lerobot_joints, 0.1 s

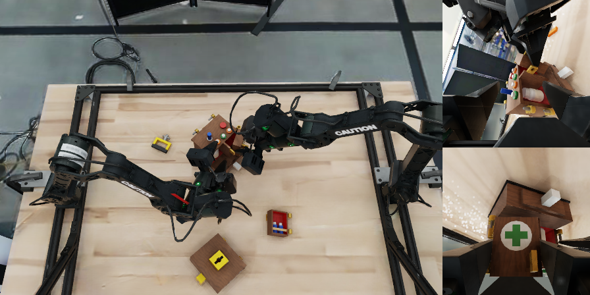R joints -18 101 53 2 2 1, 135 -32 89, 23 66 -71, -95 33 0, 53. L joints -10 117 59 14 -74 24, 90 34 113, 91 -36 -21, -32 -29 -90, 77. Camera -309 19 1022, 42 1 -91, -1 -100 -1
{"right_j1.pos": -17.7, "right_j2.pos": 100.7, "right_j3.pos": 53.4, "right_j4.pos": 1.7, "right_j5.pos": 1.6, "right_j6.pos": 1.5, "right_grip.pos": 66, "left_j1.pos": -9.9, "left_j2.pos": 117.2, "left_j3.pos": 58.7, "left_j4.pos": 14.3, "left_j5.pos": -73.7, "left_j6.pos": 23.7, "left_grip.pos": 97}

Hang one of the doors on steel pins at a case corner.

{"right_j1.pos": -17.9, "right_j2.pos": 101.1, "right_j3.pos": 52.8, "right_j4.pos": 2.6, "right_j5.pos": 1.2, "right_j6.pos": 1.3, "right_grip.pos": 14, "left_j1.pos": -9.9, "left_j2.pos": 117.2, "left_j3.pos": 58.7, "left_j4.pos": 14.3, "left_j5.pos": -73.7, "left_j6.pos": 23.7, "left_grip.pos": 98}
